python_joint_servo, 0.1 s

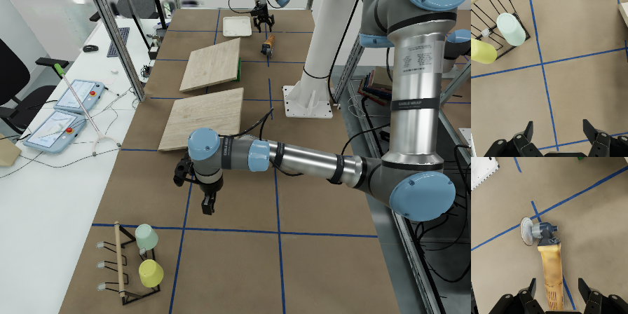R joints 48 -119 116 -55 136 -16, 221 -580 116, -24 16 -96, 88 -39 -28, 78. L joints -89 -86 -105 -82 -136 7, 463 775 254, -1 0 -100, -17 -99 0, 87. Camera 374 1121 1000, 3 -57 -82, -100 -3 -1
right.servo_j([0.839, -2.081, 2.023, -0.962, 2.382, -0.271])
right.gripper.move(0.078)
left.servo_j([-1.554, -1.500, -1.826, -1.423, -2.367, 0.116])
left.gripper.move(0.087)

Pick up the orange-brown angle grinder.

right.servo_j([0.819, -2.072, 2.007, -0.950, 2.383, -0.297])
